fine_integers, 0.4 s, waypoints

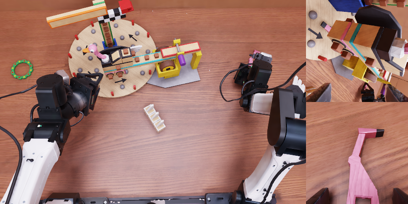R 471 -366 19, 76 -29 -59, -36 -93 1, 57. L 351 167 189, 71 -46 -54, 47 -27 84, 49. Camera 48 24 895, 32 -2 -95, -3 -100 1
47122,-36623,1891,26116,-4772,13320,5728,35104,16731,18876,19077,10777,5621,4942

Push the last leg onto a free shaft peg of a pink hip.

47128,-36625,1806,26126,-4770,13299,1774,35095,16735,18861,19071,10789,5603,4932
